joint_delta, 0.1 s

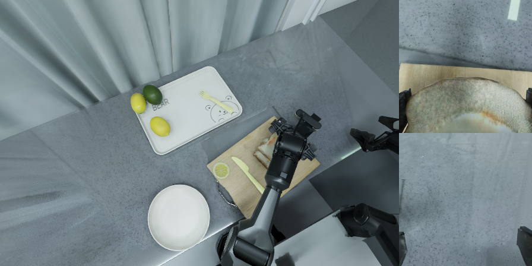R joints -47 51 -41 49 51 -65, 251 -380 153, 82 -5 -57, -6 -100 0, 99. L joints -50 130 -135 -14 65 24, 331 -185 96, 17 -56 -81, -96 -29 0, 92. Camera 251 194 763, 32 -15 -94, -44 -90 0

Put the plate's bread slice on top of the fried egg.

R500500500500500500501 L499503534497470508494
